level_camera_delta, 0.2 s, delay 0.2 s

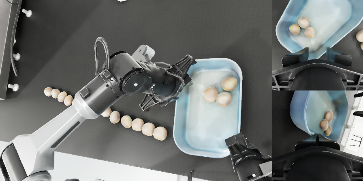R -105 623 47, -30 58 75, -24 -81 53, 0. L -226 590 175, 9 99 9, -82 13 -56, 45. Camera 693, -50 83 26, 86 52 0

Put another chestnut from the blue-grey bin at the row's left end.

L531509494499501498499
